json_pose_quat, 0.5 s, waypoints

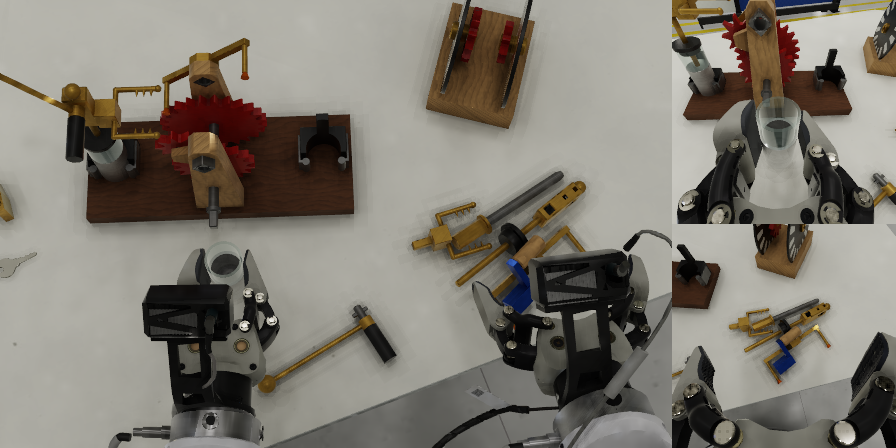R 360 -192 127, 89 -15 -42, -16 -99 1, 126. L 461 76 93, 95 -29 -15, -29 -96 0, 36. Camera 204 50 925, 30 -9 -95, -29 -96 0
{"right": {"position": [0.360, -0.192, 0.127], "rotation": [0.047, 0.840, -0.067, 0.536], "gripper": 0.126}, "left": {"position": [0.461, 0.076, 0.093], "rotation": [0.096, 0.750, -0.109, 0.645], "gripper": 0.036}}

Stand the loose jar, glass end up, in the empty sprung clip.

{"right": {"rotation": [0.047, 0.840, -0.066, 0.537]}, "left": {"position": [0.506, -0.028, 0.094], "rotation": [0.112, 0.747, -0.123, 0.644], "gripper": 0.000}}
